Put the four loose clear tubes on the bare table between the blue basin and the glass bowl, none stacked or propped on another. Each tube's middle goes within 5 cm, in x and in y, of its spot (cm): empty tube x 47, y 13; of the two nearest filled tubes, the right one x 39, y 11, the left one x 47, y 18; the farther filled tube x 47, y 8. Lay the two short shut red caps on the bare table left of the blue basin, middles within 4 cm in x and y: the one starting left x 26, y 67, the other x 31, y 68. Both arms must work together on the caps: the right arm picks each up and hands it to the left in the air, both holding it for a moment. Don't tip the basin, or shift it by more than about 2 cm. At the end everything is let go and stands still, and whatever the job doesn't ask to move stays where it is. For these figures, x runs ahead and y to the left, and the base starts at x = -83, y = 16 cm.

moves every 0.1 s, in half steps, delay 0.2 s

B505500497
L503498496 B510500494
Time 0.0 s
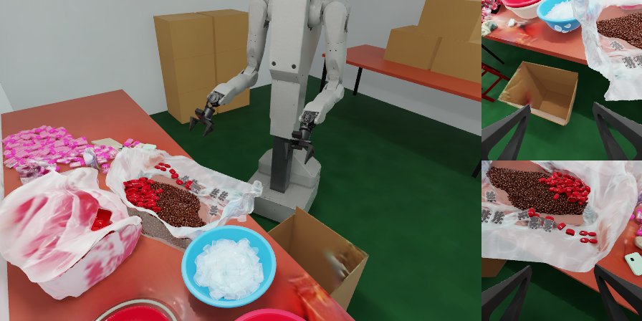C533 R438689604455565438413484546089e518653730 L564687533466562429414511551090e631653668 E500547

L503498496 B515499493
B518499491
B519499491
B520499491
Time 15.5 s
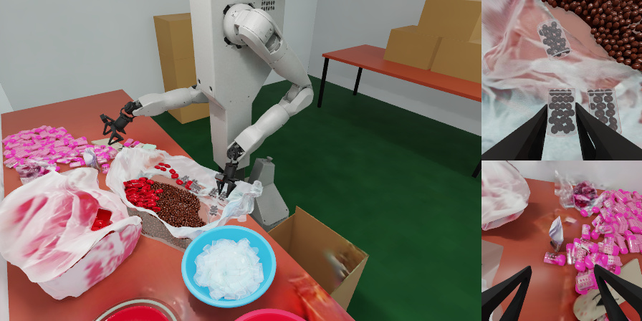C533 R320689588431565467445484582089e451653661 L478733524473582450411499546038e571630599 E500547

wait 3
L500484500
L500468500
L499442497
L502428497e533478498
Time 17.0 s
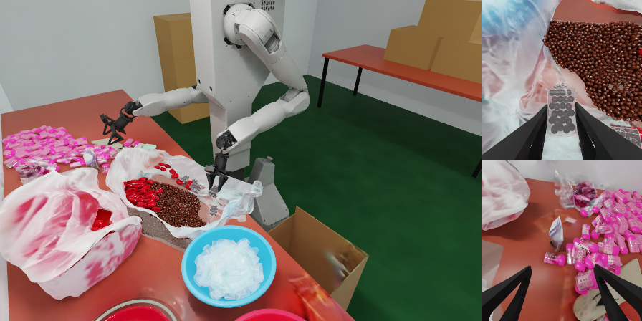C533 R320689588431565467445484582089e451653661 L467704497479582447407500536038e561637592 E500547

L428476359499484502490e379562418
L421474350499482502490e370558407
L420470342499482502490e359550398
L415470334499480502490e348542388
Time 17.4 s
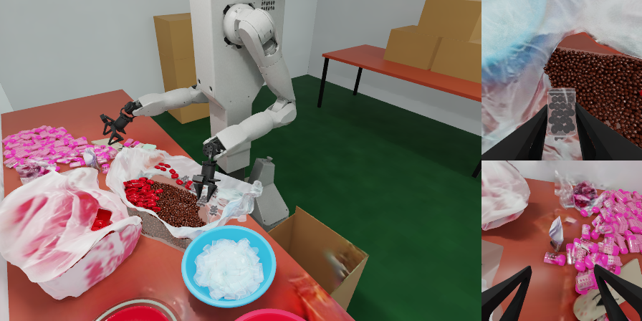C533 R320689588431565467445484582089e451653661 L456702474485582445404500527038e542648580 E500547

L412468325499480502490e341534378
L407466314501478503490e331522367
L403462305501478503490e323510357
L398460294501476503490e315496347
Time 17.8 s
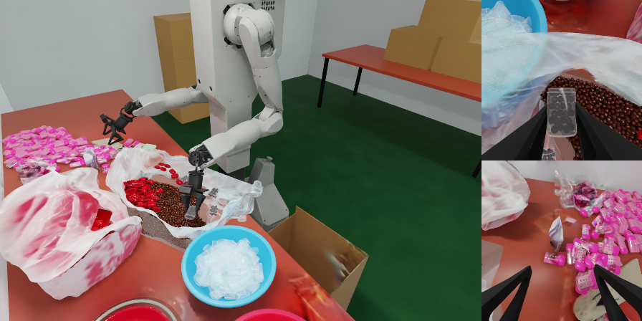C533 R320689588431565467445484582089e451653661 L448700457489582444402500520038e527652568 E500547

L396464283499474502490e310480334
L394470272499474502490e306464322
L393502274499476502490e316450314
L394532275500478500490e324434305
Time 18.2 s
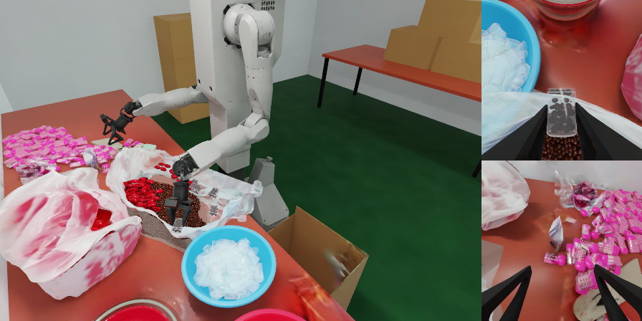C533 R320689588431565467445484582089e451653661 L439699438493583444401500512038e509653554 E500547

L408568301500482500490e347430318
L422598327500486500490e365426330
L442616363500490500490e389430355
L460626397500494500490e410436378
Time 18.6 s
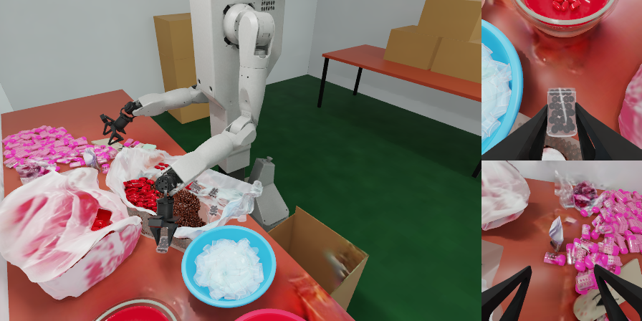C533 R320689588431565467445484582089e451653661 L429705419496582443400499506037e494649538 E500547

L477618430e431444402
L490606457e448454423
L498582477e464464445
L507558490
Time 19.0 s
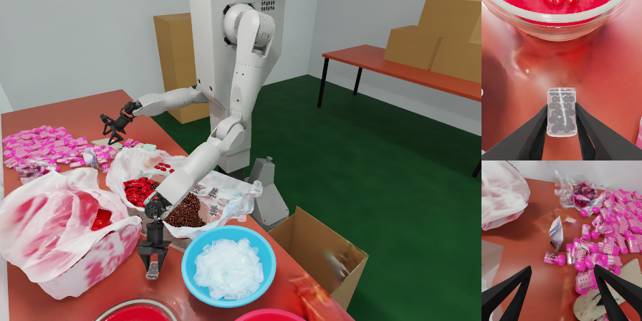C533 R320689588431565467445484582089e451653661 L423726407497582443400498502037e482641523 E500547

L503530492
L500514493
L499500490498500499514
L503500495498500499511
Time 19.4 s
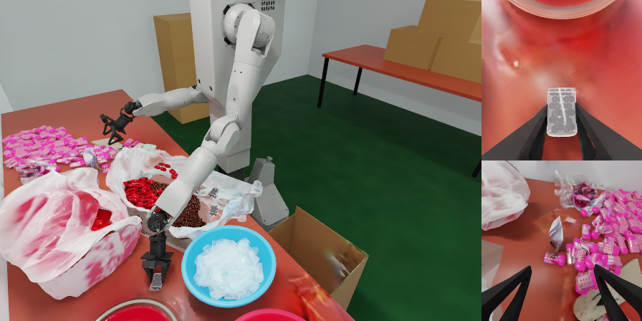C533 R320689588431565467445484582089e451653661 L424733407498583444400499502037e479638518 E500547

L503498495498500499508
L505498496
L503498495
L503498495
